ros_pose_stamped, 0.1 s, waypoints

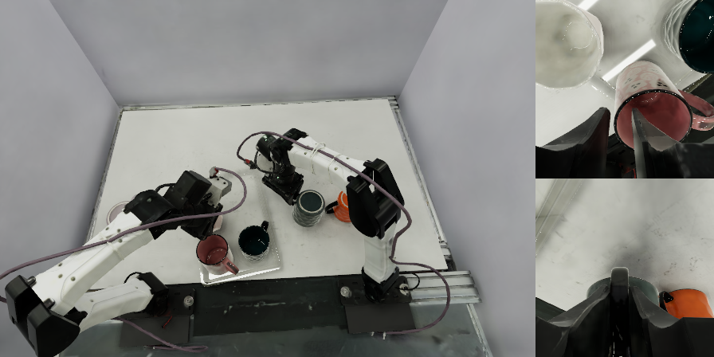R 273 -88 91, 2 5 -100, 77 -64 -2, 14. L 163 152 153, 32 -29 -90, -58 -81 5, 20. Camera -139 -7 919, 51 -2 -86, -5 -100 -1
right_pose: {position: {x: 0.2729, y: -0.0878, z: 0.0909}, orientation: {x: -0.905, y: -0.425, z: -0.018, w: 0.020}}
right_gripper: {position: 0.0142}
left_pose: {position: {x: 0.1630, y: 0.1518, z: 0.1531}, orientation: {x: 0.930, y: -0.295, z: 0.200, w: 0.091}}
left_gripper: {position: 0.0195}

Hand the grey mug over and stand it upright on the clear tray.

right_pose: {position: {x: 0.2652, y: -0.0967, z: 0.1633}, orientation: {x: -0.908, y: -0.413, z: -0.030, w: 0.069}}
right_gripper: {position: 0.0000}
left_pose: {position: {x: 0.1697, y: 0.1499, z: 0.1690}, orientation: {x: 0.928, y: -0.284, z: 0.196, w: 0.137}}
left_gripper: {position: 0.0200}
